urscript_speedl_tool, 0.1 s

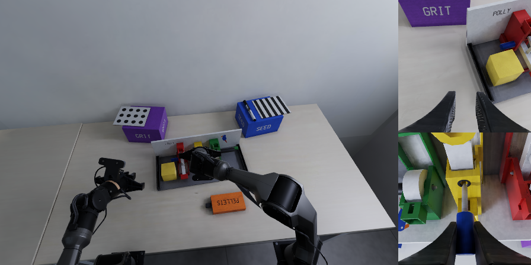R -18 723 461, -1 75 67, -100 1 -2, 16. L -274 667 328, 11 70 70, 99 0 -16, 21. Camera 874, -2 79 62, 100 3 0

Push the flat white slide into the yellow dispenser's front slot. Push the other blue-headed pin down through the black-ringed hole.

speedl(in_tool([0.006, -0.001, 0.007, 0.00, 0.00, 0.00]), a=5) # right
rq_move(255) # right
speedl(in_tool([0.000, 0.000, 0.000, 0.00, 0.00, 0.00]), a=5) # left
rq_move(197) # left
